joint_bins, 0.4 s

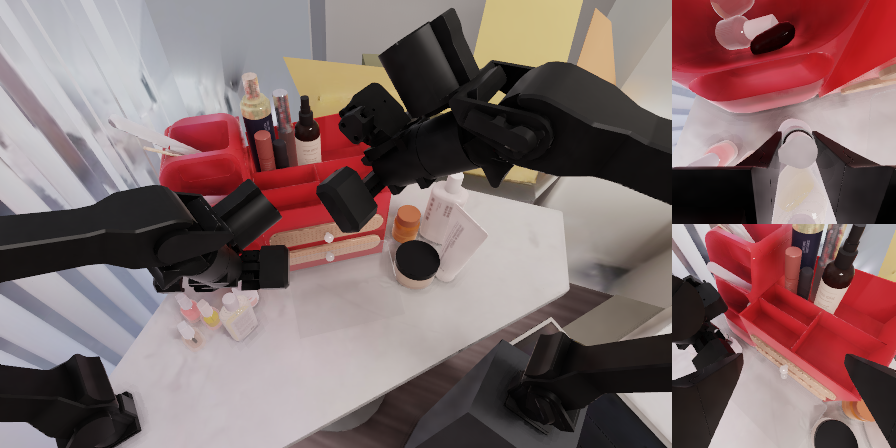R joints 0 72 73 -45 1 1, 232 -43 257, 48 54 -69, 75 -66 0, 86. L joints 6 75 48 -49 -17 -51, 191 139 83, 37 0 -93, -1 -100 0, 21. Camera -101 -10 571, 63 -3 -78, -5 -100 0

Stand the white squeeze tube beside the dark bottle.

114 78 79 136 144 139 234 126 119 187 66 126 135 29
